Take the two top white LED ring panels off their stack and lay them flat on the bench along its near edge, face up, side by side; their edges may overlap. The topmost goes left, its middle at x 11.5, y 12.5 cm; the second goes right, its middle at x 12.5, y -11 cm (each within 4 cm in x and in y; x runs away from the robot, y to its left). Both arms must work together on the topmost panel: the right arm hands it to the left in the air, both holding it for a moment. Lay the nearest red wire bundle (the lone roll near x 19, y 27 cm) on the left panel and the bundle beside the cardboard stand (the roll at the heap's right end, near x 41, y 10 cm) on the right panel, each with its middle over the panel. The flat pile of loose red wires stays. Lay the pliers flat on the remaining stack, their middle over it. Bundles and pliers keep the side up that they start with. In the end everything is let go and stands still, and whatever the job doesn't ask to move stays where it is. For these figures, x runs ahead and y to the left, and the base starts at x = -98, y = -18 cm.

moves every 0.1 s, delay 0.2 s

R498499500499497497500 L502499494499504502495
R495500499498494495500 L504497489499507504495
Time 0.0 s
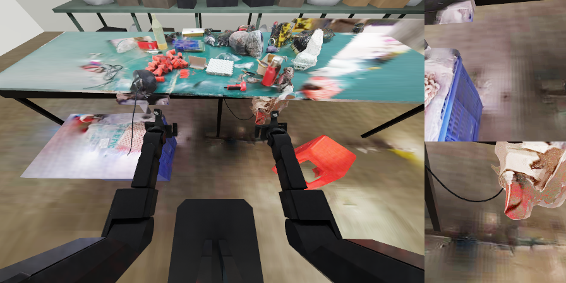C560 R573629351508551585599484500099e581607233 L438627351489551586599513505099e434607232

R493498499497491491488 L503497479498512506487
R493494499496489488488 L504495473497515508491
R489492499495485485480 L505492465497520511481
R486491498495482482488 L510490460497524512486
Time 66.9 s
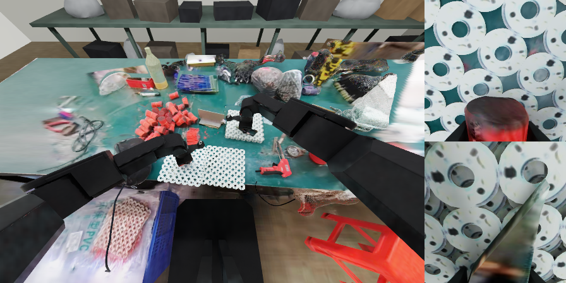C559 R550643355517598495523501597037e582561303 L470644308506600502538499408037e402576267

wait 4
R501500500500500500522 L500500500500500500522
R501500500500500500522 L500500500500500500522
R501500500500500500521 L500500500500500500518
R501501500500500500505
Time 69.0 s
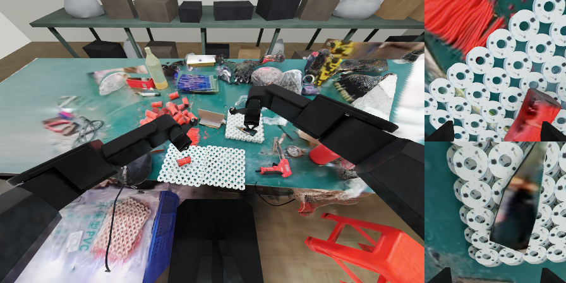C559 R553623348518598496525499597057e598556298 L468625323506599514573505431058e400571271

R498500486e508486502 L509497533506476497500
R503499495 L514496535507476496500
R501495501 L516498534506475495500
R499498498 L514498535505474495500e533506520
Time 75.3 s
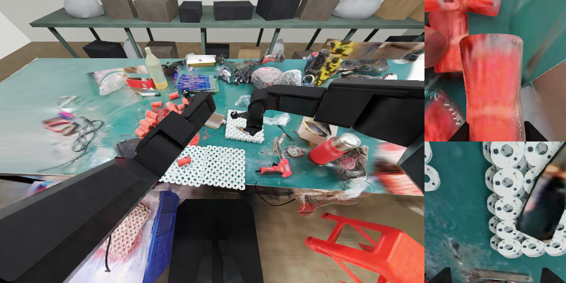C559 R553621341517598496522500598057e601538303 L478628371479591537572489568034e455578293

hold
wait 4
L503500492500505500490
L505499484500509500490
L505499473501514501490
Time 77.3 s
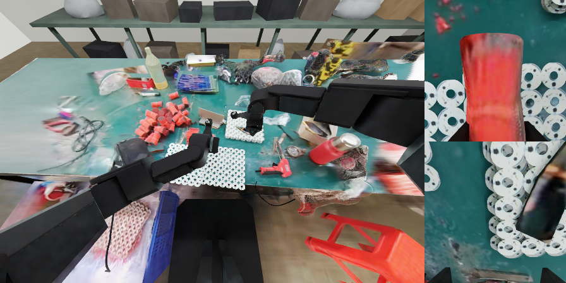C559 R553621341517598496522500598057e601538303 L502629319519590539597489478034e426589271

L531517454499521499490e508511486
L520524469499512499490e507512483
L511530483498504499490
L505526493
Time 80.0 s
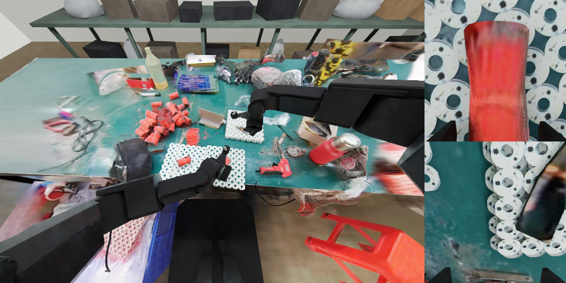C559 R553621341517598496522500598057e601538303 L515642296529592527585488449054e428594264

L469467495503501500500
L466475494
L473482496
L479486497
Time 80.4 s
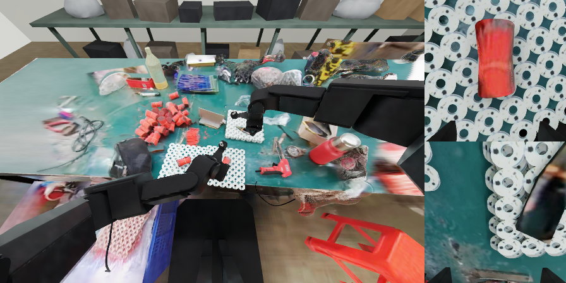C559 R553621341517598496522500598057e601538303 L509628293532591528584486448054e422591265

L488492499
L492495502
L494497504
L494497503
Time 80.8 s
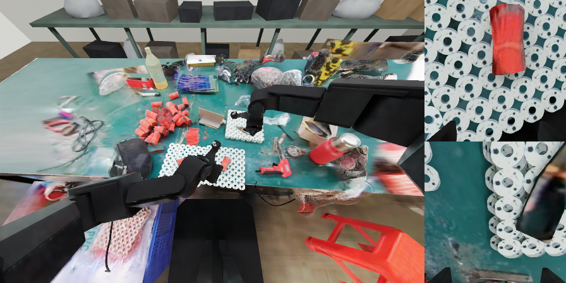C559 R553621341517598496522500598057e601538303 L504624291532591528584486447054e416589264

L495497503
L494497503
L495499502
L496500502
hold
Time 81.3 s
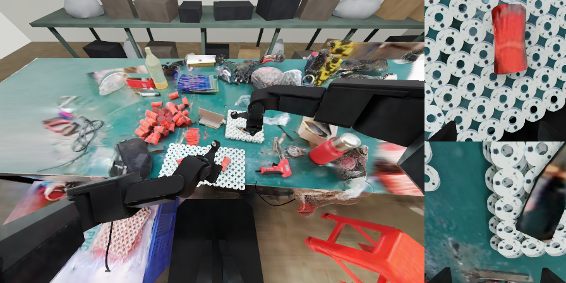C559 R553621341517598496522500598057e601538303 L503624291532591528584487447054e415588264

hold
hold
hold
hold
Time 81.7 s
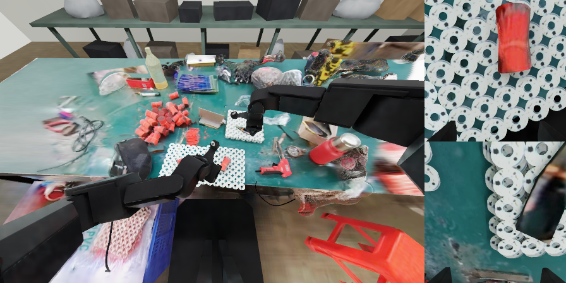C559 R553621341517598496522500598057e601538303 L502624292531591529584487448054e415588263

hold
hold
hold
hold
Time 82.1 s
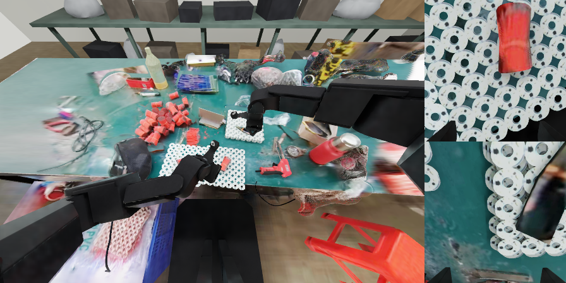C559 R553621341517598496522500598057e601538303 L502624292531591529584488448054e415588263

hold
hold
hold
hold
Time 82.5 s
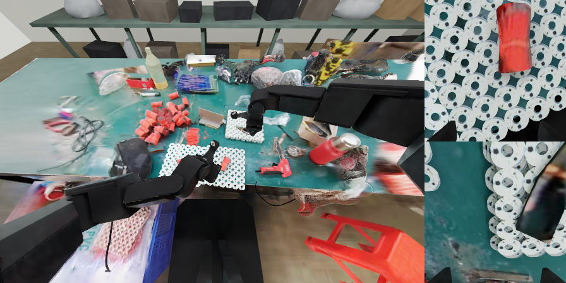C559 R553621341517598496522500598057e601538303 L502624292531591529584488448054e415588263

done
